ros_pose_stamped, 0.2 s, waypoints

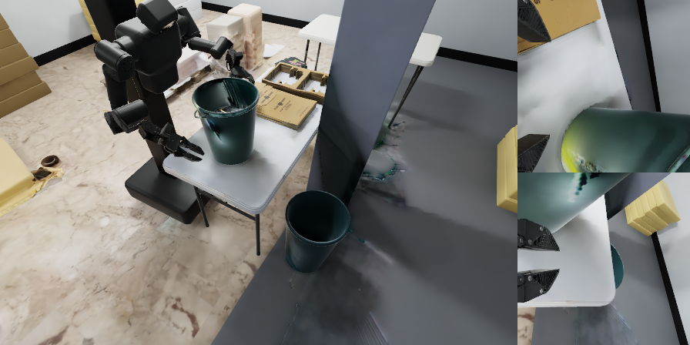R 405 -260 169, 72 38 -58, 21 -92 -34, 25. L 298 294 169, 69 -52 -50, -58 -81 5, 108. Camera 1067 -845 1010, -34 57 -75, 86 51 -1
right_pose: {position: {x: 0.4051, y: -0.2597, z: 0.1687}, orientation: {x: -0.888, y: -0.022, z: -0.413, w: 0.203}}
right_gripper: {position: 0.0245}
left_pose: {position: {x: 0.2981, y: 0.2939, z: 0.1689}, orientation: {x: 0.829, y: -0.254, z: 0.467, w: 0.173}}
left_gripper: {position: 0.1080}

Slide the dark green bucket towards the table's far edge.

right_pose: {position: {x: 0.4220, y: -0.2322, z: 0.1511}, orientation: {x: -0.877, y: 0.040, z: -0.392, w: 0.274}}
right_gripper: {position: 0.0000}
left_pose: {position: {x: 0.3170, y: 0.2311, z: 0.1532}, orientation: {x: 0.795, y: -0.297, z: 0.483, w: 0.216}}
